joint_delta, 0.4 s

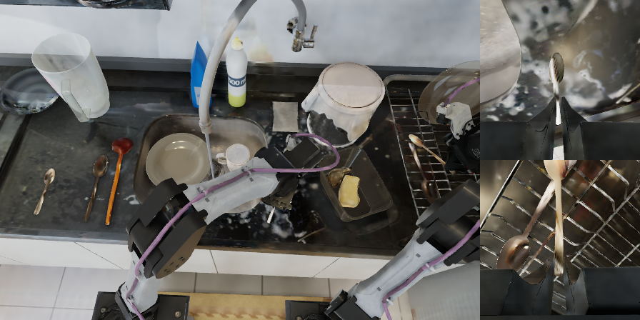R joints -43 128 130 -84 -23 -82, 357 -511 151, 36 21 -91, 64 -77 7, 9. L joints -50 116 90 -48 -5 -27, 269 -88 59, 24 -15 -96, -38 -92 4, 5. Camera -32 0 849, 48 1 -88, 4 -100 1

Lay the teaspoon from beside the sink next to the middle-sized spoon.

R516439399552501541491 L514432397532491509495
